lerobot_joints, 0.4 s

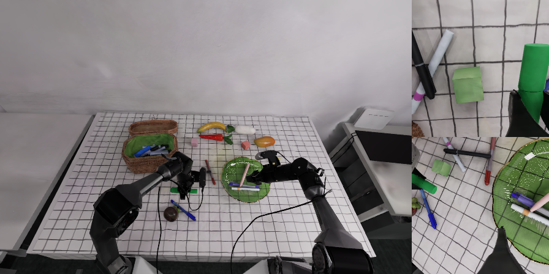R joints -5 79 -60 37 64 -39, 298 -201 193, 28 50 -82, 43 -83 -36, 44. L joints -34 107 -80 -2 67 55, 286 78 82, -4 -1 -100, -100 2 4, 21. Camera -65 10 894, 63 -2 -78, 1 -100 3
{"right_j1.pos": -5.1, "right_j2.pos": 79.3, "right_j3.pos": -60.1, "right_j4.pos": 36.7, "right_j5.pos": 63.5, "right_j6.pos": -39.0, "right_grip.pos": 44, "left_j1.pos": -34.5, "left_j2.pos": 107.1, "left_j3.pos": -79.7, "left_j4.pos": -1.6, "left_j5.pos": 67.3, "left_j6.pos": 55.2, "left_grip.pos": 22}

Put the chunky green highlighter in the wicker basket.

{"right_j1.pos": -5.1, "right_j2.pos": 79.3, "right_j3.pos": -60.1, "right_j4.pos": 36.7, "right_j5.pos": 63.5, "right_j6.pos": -39.0, "right_grip.pos": 45, "left_j1.pos": -34.6, "left_j2.pos": 106.4, "left_j3.pos": -80.5, "left_j4.pos": -1.3, "left_j5.pos": 68.4, "left_j6.pos": 55.7, "left_grip.pos": 2}
